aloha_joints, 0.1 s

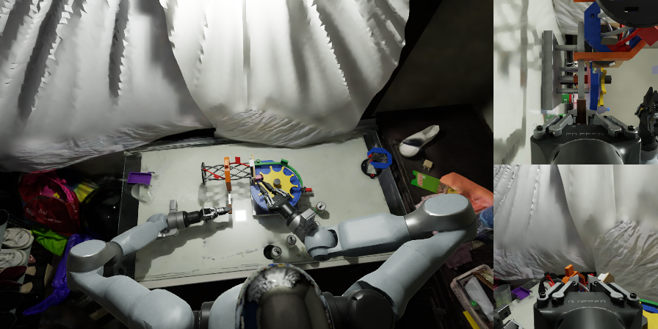R joints -154 -36 75 137 70 30 50, 436 -31 271, 83 54 -15, 52 -84 -16, 15. L joints 15 -34 77 -75 -124 29 63, 408 91 87, 16 -99 0, 0 0 100, 15. Camera 14 46 1230, 46 -3 -89, -8 -100 0
[0.259, -0.586, 1.350, -1.301, -2.159, 0.509, 1.101, 0.15, -2.692, -0.623, 1.305, 2.391, 1.225, 0.528, 0.868, 0.15]

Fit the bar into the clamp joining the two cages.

[0.254, -0.601, 1.348, -1.277, -2.165, 0.521, 1.105, 0.00, -2.692, -0.623, 1.305, 2.391, 1.225, 0.528, 0.868, 0.15]
